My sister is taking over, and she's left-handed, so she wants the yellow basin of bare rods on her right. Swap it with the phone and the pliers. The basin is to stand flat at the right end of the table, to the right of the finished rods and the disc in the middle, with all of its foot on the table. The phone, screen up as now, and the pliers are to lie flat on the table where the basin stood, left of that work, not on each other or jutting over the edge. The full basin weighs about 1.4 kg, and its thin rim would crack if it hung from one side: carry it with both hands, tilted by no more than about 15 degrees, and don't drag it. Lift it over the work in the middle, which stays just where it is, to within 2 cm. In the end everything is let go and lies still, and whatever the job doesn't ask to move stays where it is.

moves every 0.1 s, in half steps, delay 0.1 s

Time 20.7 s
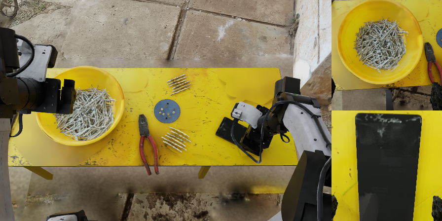C564 R562705327476596512549501587093 L439640327506588547599499489094

R487532511
R485532511
R485534509
R487528509
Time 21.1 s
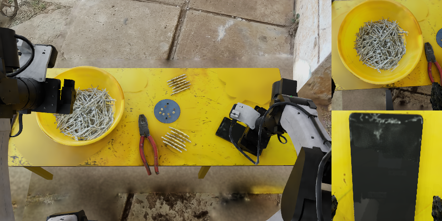C564 R561708328477596513549500587093 L439640327506588547599499489094

R487524507
R489518507
R489516505
R490516503
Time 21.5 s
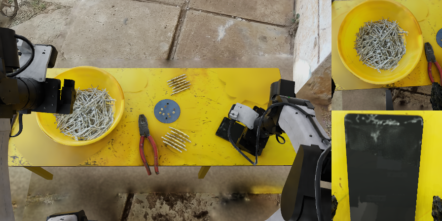C564 R561709328477596514549499587093 L439640327506588547599499489094

R490516501
R492512501
R496506504
R500502504
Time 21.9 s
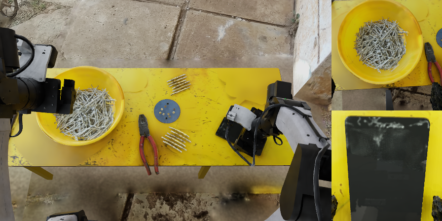C564 R559711328477596514550500587093 L439640327506588547599499489094

hold
hold
hold
hold
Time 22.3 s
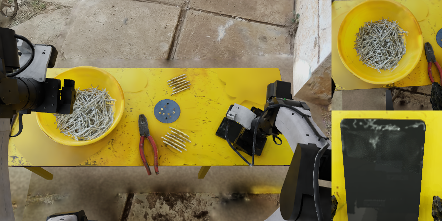C564 R560711329477596515550499587093 L439640327506588547599499489094

R500500498498500498460
R500500498498500498460
R500500498500500498460
R502500498500500498460
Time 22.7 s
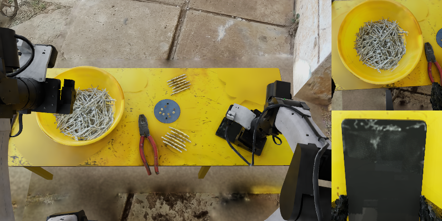C564 R559711329477596515550499587068 L439640327506588547599499489094

R502500498500500498460
R502500498500500498460
R502476498
R502450498500498498490
R485432485500482498490
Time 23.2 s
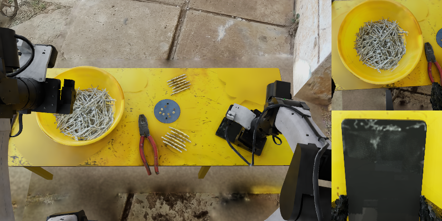C564 R559711329477596514550499587068 L439640327506588547599499489094

R468416473500466498490
R447420461504452500490
R434432452506444501490
R435458446506450503490
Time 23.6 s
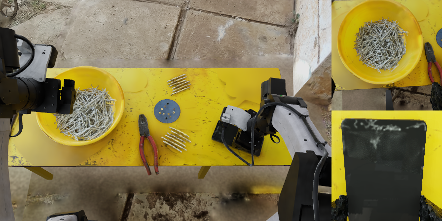C564 R552705324476597508534501594068 L439640327506588547599499489094

R441478444504458502490
R455490448502468502490
R473498469502478502490
R487502487506488503490
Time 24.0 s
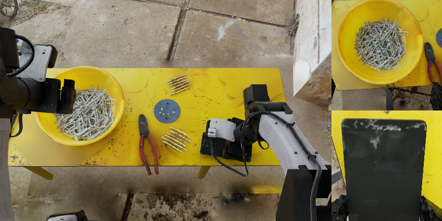C564 R544706316475597502518503598068 L439640327506588547599499489094

R494504499508492503490
R495504506510494503490
R495498514512494503490
R495500514512494503490
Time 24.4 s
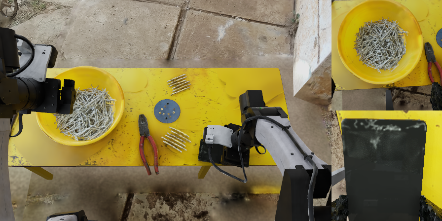C564 R544709314475597501517503599068 L439640327506588547599499489094

R497502514510494503490
R497504512510494505490
R497506514508494505490
R497502512508494505490
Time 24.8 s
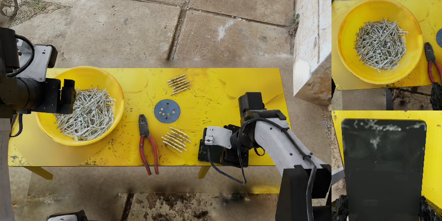C564 R544710314475597502516502599068 L439640327506588547599499489094

R497498512506496505490
R497498508506496503490
R497496508504496502490
R497496506504496502490
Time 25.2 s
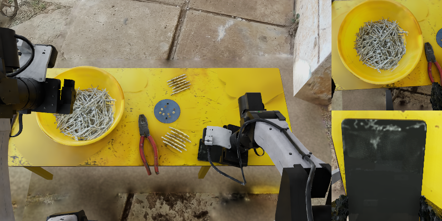C564 R544711315475597504516500599068 L439640327506588547599499489094

R497496506
R497496506
R498496504
R498496504
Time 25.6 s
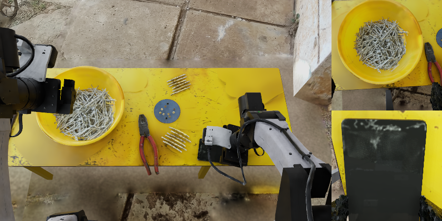C564 R544711315475597504515500599068 L439640327506588547599499489094

R498496504
R498496504
R498496504
R498496504
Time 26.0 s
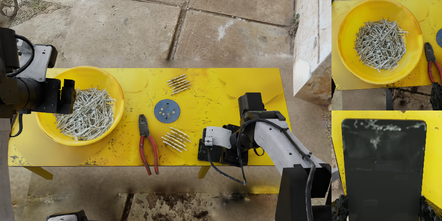C564 R544711315475597504514499599068 L439640327506588547599499489094

R498496504
R500496504
R500498504
R500498504
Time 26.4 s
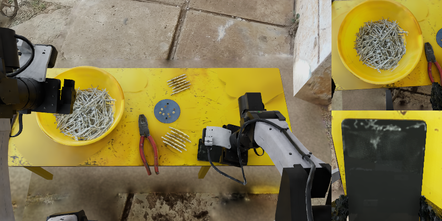C564 R543711315474597504514499599068 L439640327506588547599499489094

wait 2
R502498502500500500526 L492510503500500498466
R500496502500500500526 L485520509498498496466
R500496502500500500523 L479530512499498494482
L478530516499502492500
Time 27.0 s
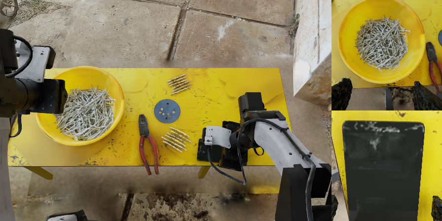C564 R543711315474596505514499599093 L437642327505589546600499492061

R502470498 L476536522501504488500
R502442498 L473540528501504486500
R490418499496514504500 L475546530501504486500
R479408492493526507500 L477544532501506486500
